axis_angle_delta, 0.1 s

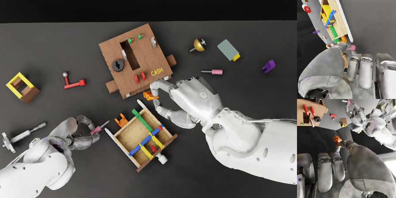R 446 -39 243, 28 69 -67, -94 5 -34, 3, tips -43 -86 189, -40 -95 188, -23 -75 100, -5 -78 94, 15 -85 83. L 410 134 44, -3 -64 -77, 71 53 -46, 12, tips -38 87 191, -38 106 191, -17 77 102, 2 78 96, 21 80 84. Camera 260 -6 1026, 23 -3 -97, -11 -99 0

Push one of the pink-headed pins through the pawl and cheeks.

right position: 0.0 0.0 0.0; gripper: 0.0; thumb: 0.0 0.0 0.0; index: 0.0 0.0 0.0
left position: -1.0 -1.1 -1.6; rotation: -0.07 0.77 0.64 4.7; gripper: 0.0; middle: 0.0 0.0 0.0; little: 0.0 0.0 0.0
